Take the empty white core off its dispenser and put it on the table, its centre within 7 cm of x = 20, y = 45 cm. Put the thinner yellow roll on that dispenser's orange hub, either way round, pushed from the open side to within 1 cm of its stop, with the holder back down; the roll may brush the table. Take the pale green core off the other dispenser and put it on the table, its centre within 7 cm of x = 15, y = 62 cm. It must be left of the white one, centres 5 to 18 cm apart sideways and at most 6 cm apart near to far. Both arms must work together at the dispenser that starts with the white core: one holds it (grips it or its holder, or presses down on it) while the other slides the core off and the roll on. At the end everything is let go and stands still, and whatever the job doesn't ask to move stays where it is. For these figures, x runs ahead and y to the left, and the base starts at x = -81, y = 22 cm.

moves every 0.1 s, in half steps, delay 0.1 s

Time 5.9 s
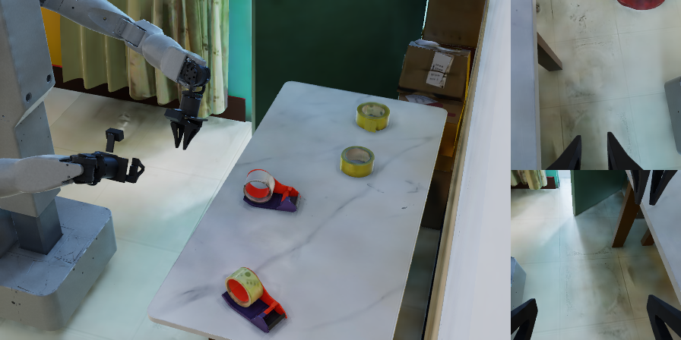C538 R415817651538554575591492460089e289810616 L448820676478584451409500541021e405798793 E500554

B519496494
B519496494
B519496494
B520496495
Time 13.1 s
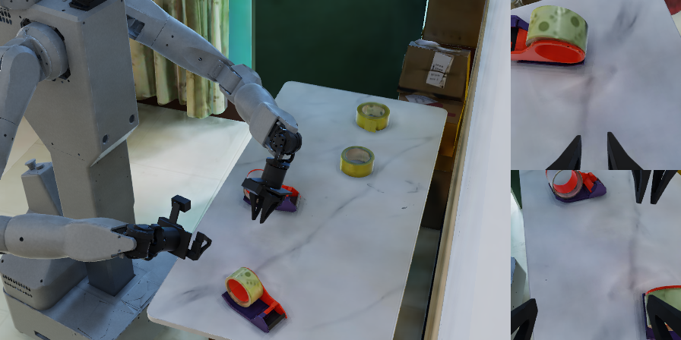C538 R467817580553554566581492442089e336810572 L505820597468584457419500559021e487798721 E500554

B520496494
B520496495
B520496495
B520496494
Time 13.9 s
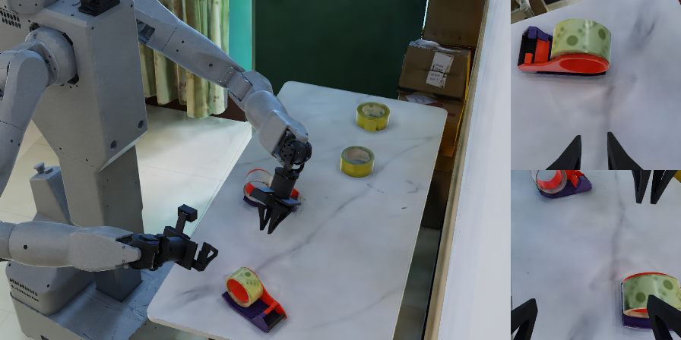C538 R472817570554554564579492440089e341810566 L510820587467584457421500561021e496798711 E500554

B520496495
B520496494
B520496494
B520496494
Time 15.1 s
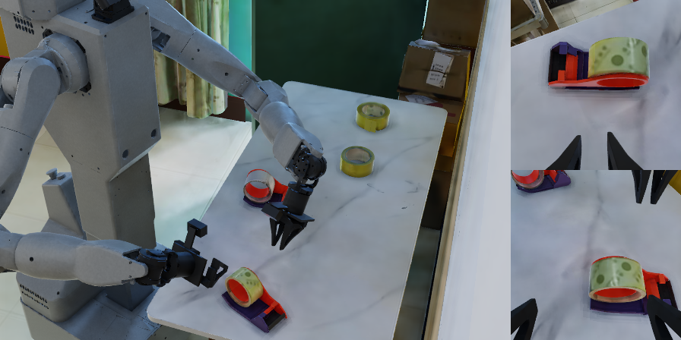C538 R479817557556554562577492437089e348810558 L517820573466584459423500564021e507798697 E500554

B520496495
B520496495
B520496494
B520496494
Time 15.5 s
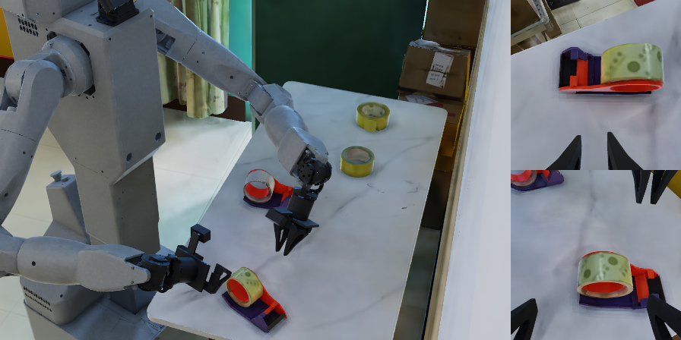C538 R481817553557554562576492436089e350810555 L520820568465584459424500565021e511798692 E500554

B520496494
B515497496
B510498498
B506499499
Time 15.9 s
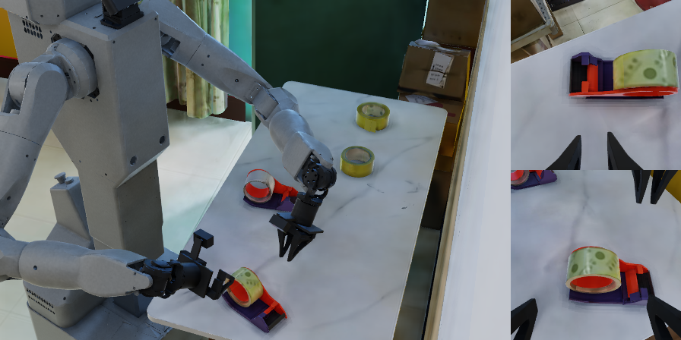C538 R483817549558554561576492435089e352810553 L522820564465584459424500566021e514798688 E500554

hold
hold
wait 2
R512516514 L497520482
R525532529503502500500 L494540463500502500500
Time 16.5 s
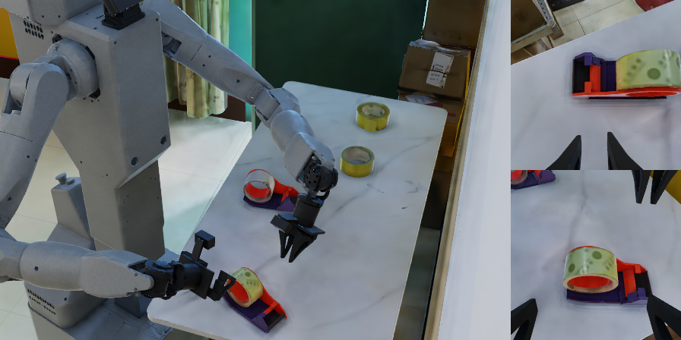C538 R483817549558554561576492435089e353810553 L523820563465584459424500565021e514798687 E500554

R535544539 L489552449
R539544546 L479554446
R539544541 L482552447
R538542540 L488552448500504500500
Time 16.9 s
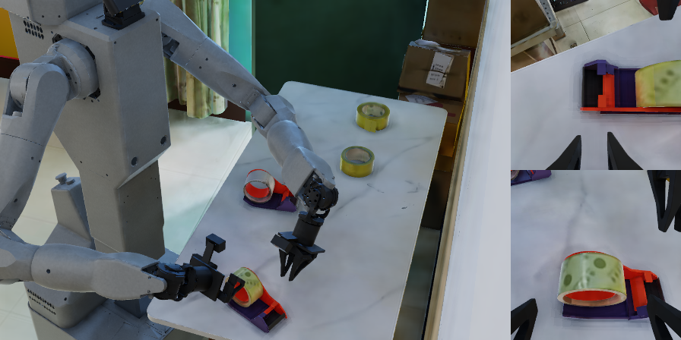C538 R490827557558554561575494434089e357815557 L522830553465584459424500565021e509799678 E500554

R533542533 L484556450
R527542532 L483554451
R515526519 L485530469
R509518509 L483526475
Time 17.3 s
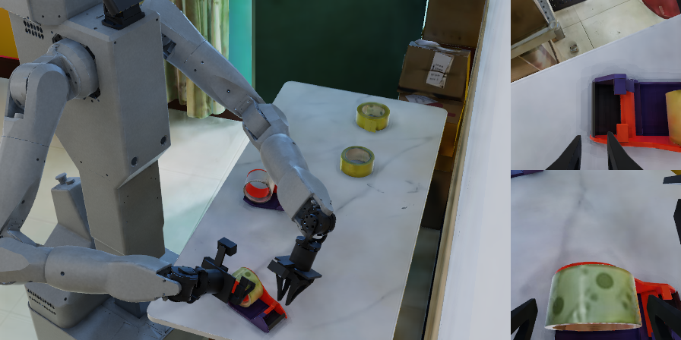C538 R495835562558554561575494434089e360819560 L520840546464584460425499566021e504800670 E500554

R504516502 L486528480
R503518500 L489534481
R503512500 L487524485
R504508502 L485520489
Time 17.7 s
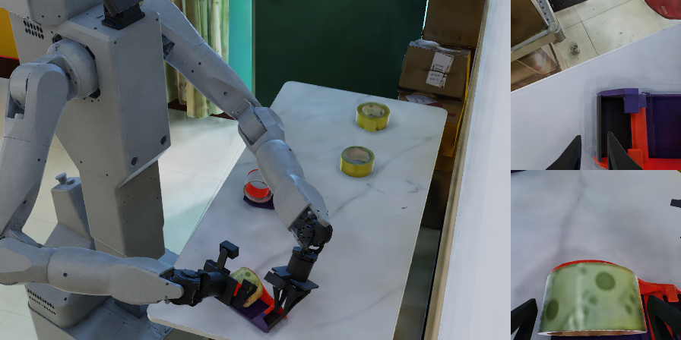C538 R496837562558554561575493434089e361820561 L518845542464584459425500566021e501800666 E500554

R501508502 L487520492
R501508502 L489520495
R501506502 L489518495
R501506502 L488516494
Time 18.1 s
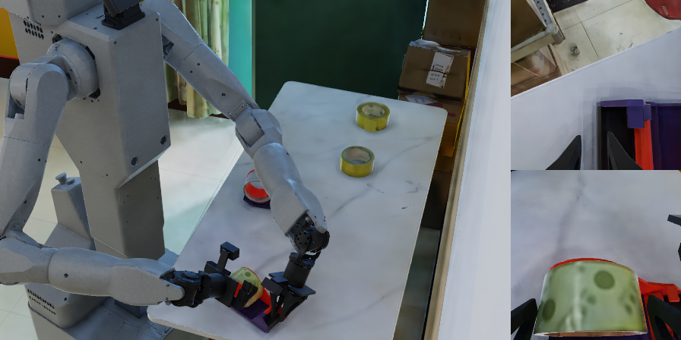C538 R496838562558554561575493434089e361820561 L516848540464584459425500566021e500800664 E500554

R501506502 L492512496
R501504502 L489512498
R501504502 L487512499
L490510500
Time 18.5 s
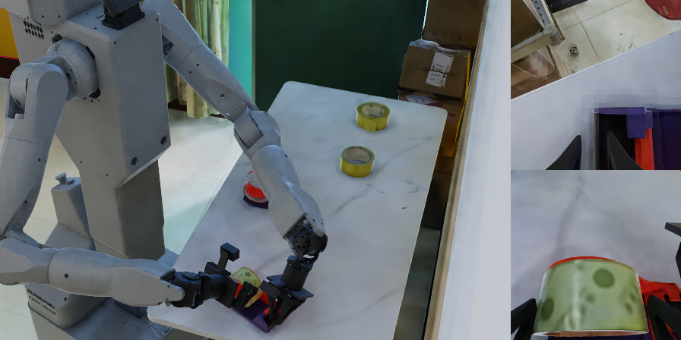C538 R496839562558554561575493434089e361820561 L515850539464584459425500566021e499801664 E500554

L493508500
R501502502500502500483 L496504501499502498479
R501500502500502500483 L497502500499502498479
R498500501500500500487 L498504501499502498491
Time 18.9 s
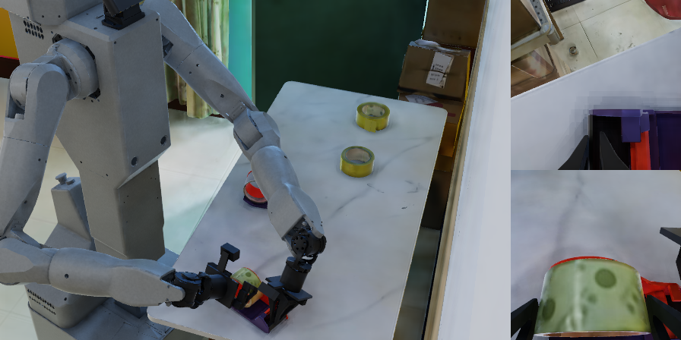C538 R497839562559554560574493434086e361820561 L515850540464584459425500566006e498801664 E500554

R497500502500500500488 L497504500500502500495
R498500501500500500488 L498504501500500500495
L498502501500500500495
hold
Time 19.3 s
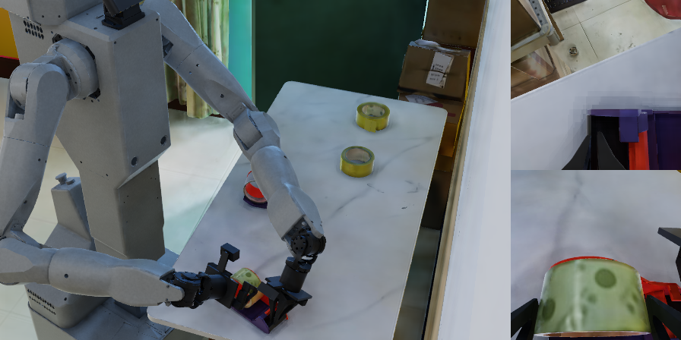C538 R496839562559554560574492433086e361820561 L515850539464584459426500567006e498801664 E500554

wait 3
R502486499
R503470498
R490472482 L501500502
R477482467 L502500503
R471490459 L503500505
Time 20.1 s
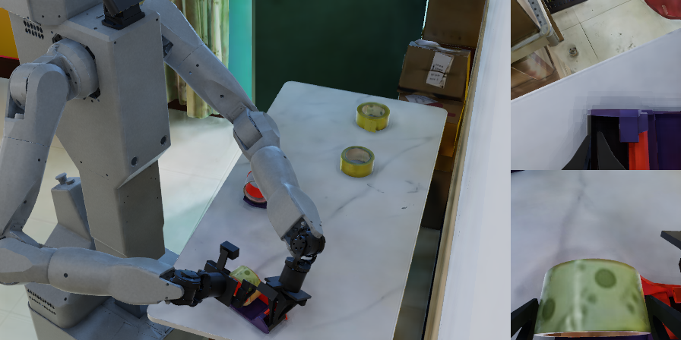C538 R495837561558554561575494434086e360819561 L514850539464584459426501567006e498802664 E500554

R473492458 L505498504
R477498470 L508498504
R487498482 L508498504
R491496484 L508500504
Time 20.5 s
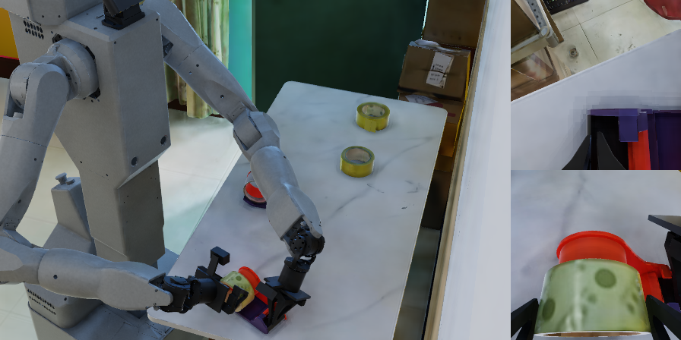C538 R490836556558554561575494434086e357817559 L514850539464584459426501567005e498802664 E500554

R493494483 L508498504
R491492480 L506498505
R491494480 L508498504
R490496482 L504498502
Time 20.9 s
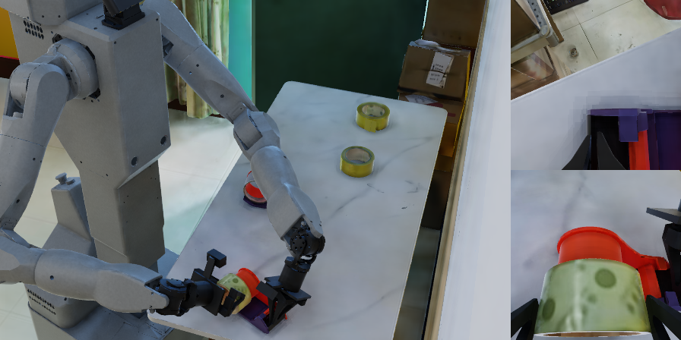C538 R488836554558554561575494434085e356817558 L514850540464584459426501567005e498802664 E500554

R490496482
R493496483
R496496488
R501494492
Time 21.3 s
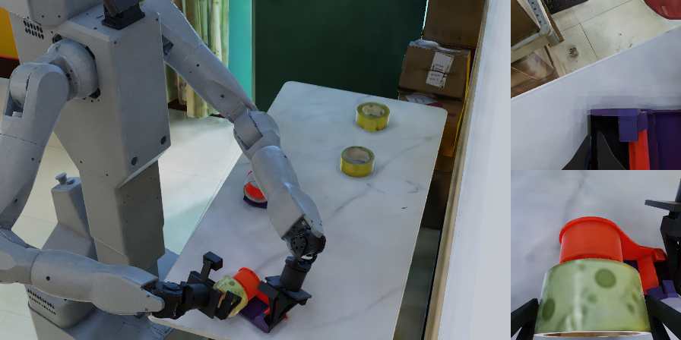C538 R487836552558554561575494434085e354816558 L514850540464584459426501567005e498802665 E500554

R502494496
R502494496
R501496494
R501496494
R502496496
hold
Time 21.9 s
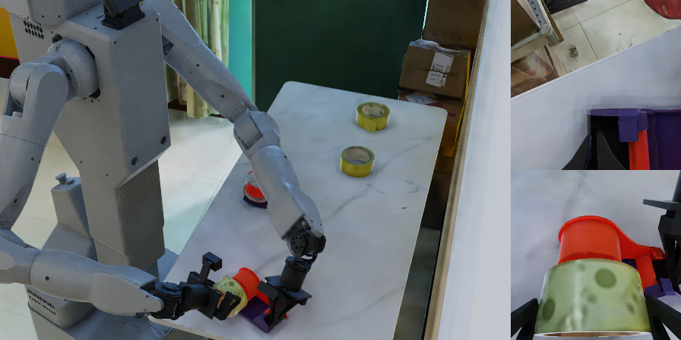C538 R486836551558554561575493434085e354816558 L514850540464584459426501567005e498802665 E500554

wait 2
R500478500
R500456500 L500498500
R499434498 L500494500500500500514
R500422497 L500490500500500500511
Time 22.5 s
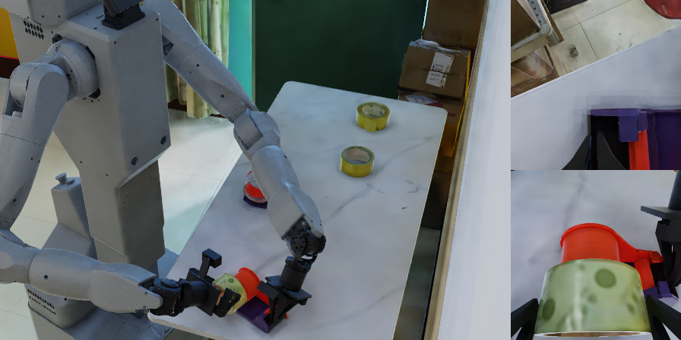C538 R486830551558553561575494434085e354814557 L514850540464584459426501567006e499802665 E500554

R502442499 L500490500500500500509
R502440499 L502466503498500501507
R500430500 L503440505498500501506
R500448503 L515424514
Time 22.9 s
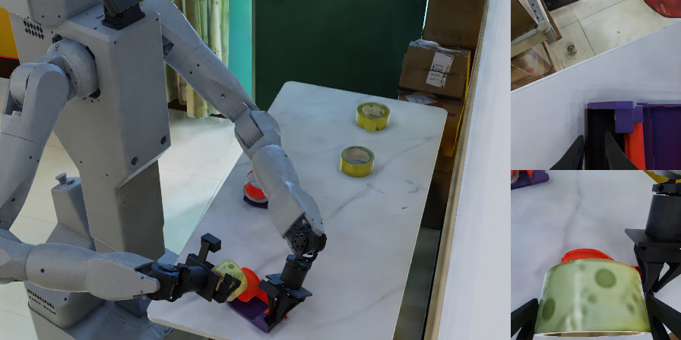C538 R486818551558554561575495434085e354812554 L515848542463584461426499567020e500801666 E500554

R502472499 L525422519
R500496500 L529432521
L520460515
R500504503 L511466512
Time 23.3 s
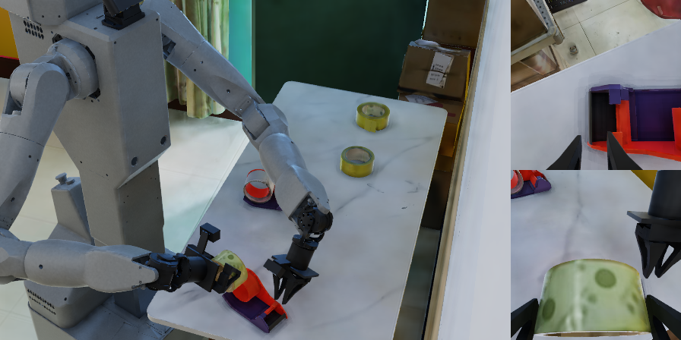C538 R487813551559553560575492434085e355810552 L519836546464584460426500567020e505799670 E500554

L507466510
L504464509
L506468505
L508472504
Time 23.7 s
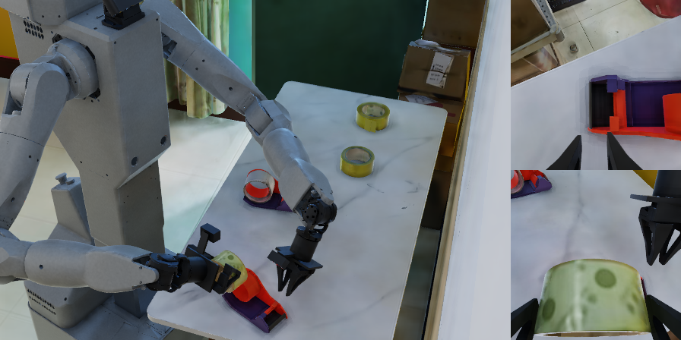C538 R486813551559553561575492434085e355810552 L521832548464585461426500567020e507797672 E500554

L505476504
L501478502
L501478502
L502476503
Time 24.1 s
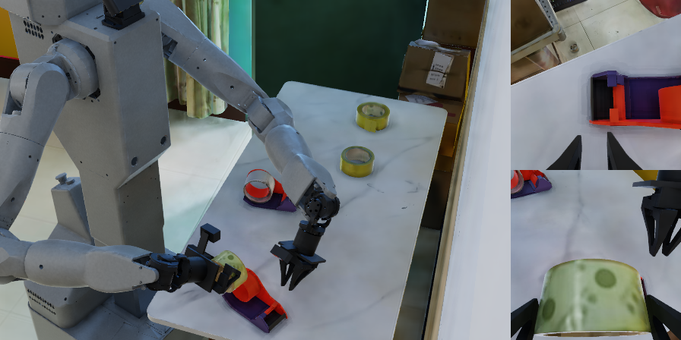C538 R486813551559553561575493434085e355810552 L523829549464585460426500567020e509796673 E500554

L502478503
L500484500
L498490497
L495492496
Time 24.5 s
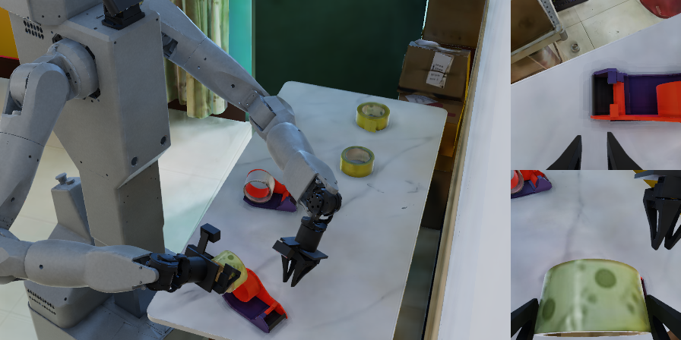C538 R486813551559553561575493434085e355810552 L523827550464585460425500567020e510796674 E500554

L495492496
L495492496
L496494498
L499494498
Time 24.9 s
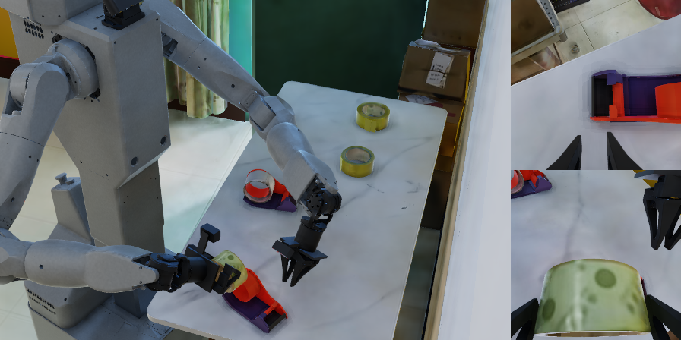C538 R486813551559553561575493434085e355810552 L523827550464584460426500567020e510796674 E500554

hold
hold
hold
hold
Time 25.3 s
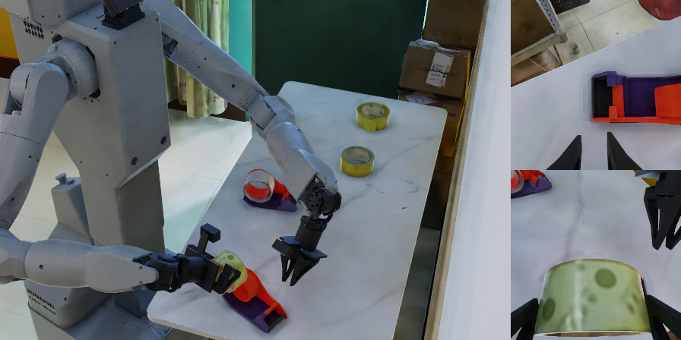C538 R487813551559553561575493434085e355810553 L523826550464584460426500567020e510796674 E500554

B500504502
B499509505
B498514506
B497517507
B497519507
B497519507
B497520507
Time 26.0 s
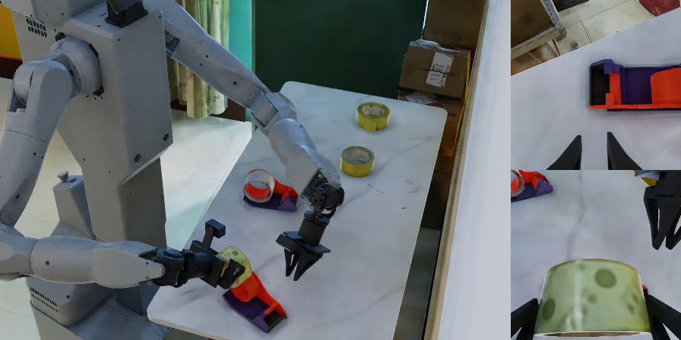C538 R490813556558553561575493435085e358810556 L526826556464584459425500566020e512796680 E500554

B497520507
B497520508
B497520508
B497520508
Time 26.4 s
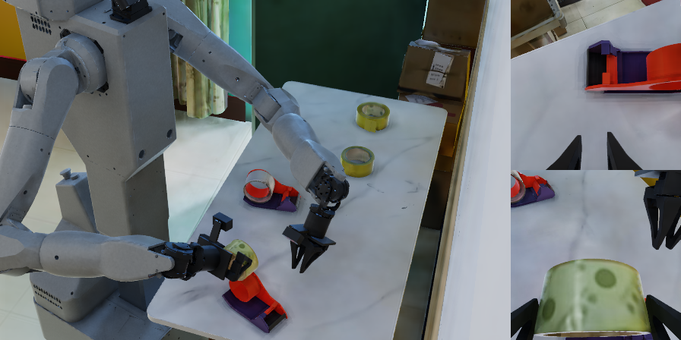C538 R494813562557553562576493436085e362810560 L530826562465584459424500565020e514796686 E500554

B497519507
B497519507
B497519507
B497519507
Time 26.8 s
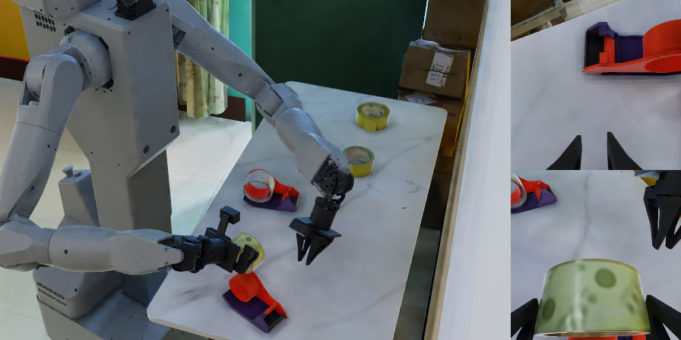C538 R497813568556553563577493437085e366810564 L534826569466584458423500564020e515796692 E500554

B497520507
B497520507
B497520507
B497520508
